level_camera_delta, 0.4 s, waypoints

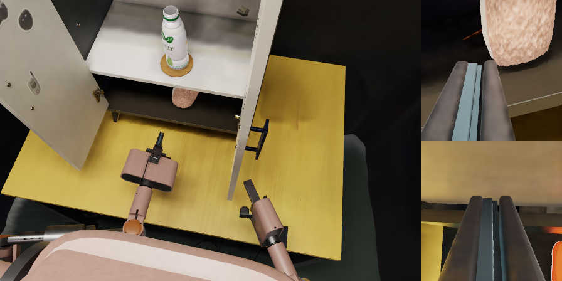R 107 878 263, -32 14 94, -3 -99 14, 0. L -153 888 416, 15 19 97, 93 30 -20, 0. Camera 1132, 0 91 42, 100 0 0

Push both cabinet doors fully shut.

R500500500 L403491410513522546500
